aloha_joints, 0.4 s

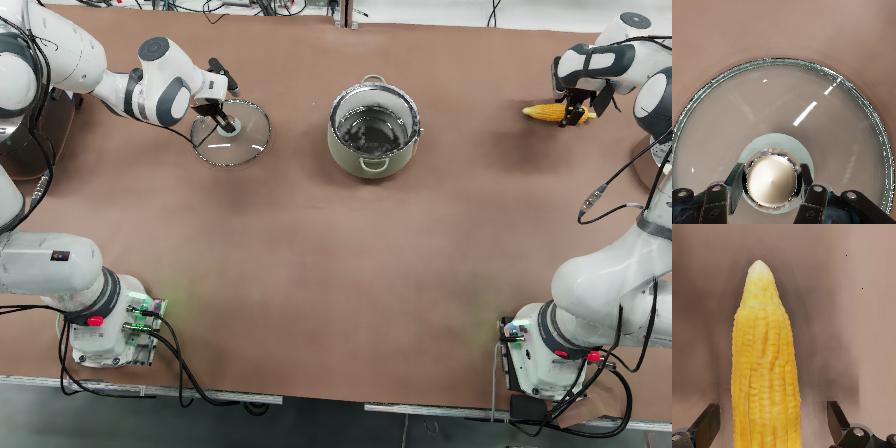R joints -16 42 4 -98 -4 140 -96, 659 -664 13, 0 0 -100, 100 -2 0, 85. L joints 1 22 -20 -136 0 170 33, 525 330 52, 17 -19 -97, -76 -65 0, 47. Camera -174 -28 1071, 37 2 -93, 7 -100 1
[0.020, 0.378, -0.347, -2.370, -0.006, 2.967, 0.574, 0.55, -0.281, 0.728, 0.067, -1.708, -0.075, 2.449, -1.681, 0.99]

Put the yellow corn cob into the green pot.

[0.019, 0.369, -0.345, -2.381, -0.005, 2.966, 0.570, 0.08, -0.281, 0.728, 0.067, -1.708, -0.076, 2.451, -1.680, 0.16]
